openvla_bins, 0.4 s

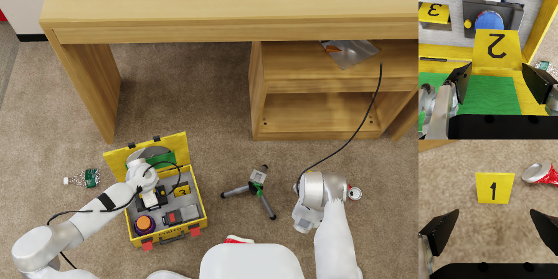R 428 197 1581, 31 -22 93, 90 37 -21, 89. L -247 173 1440, -15 16 98, -93 30 -19, 66. Camera 1581, -1 -47 -88

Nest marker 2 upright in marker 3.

128 128 128 128 128 128 233 205 114 150 124 141 135 112
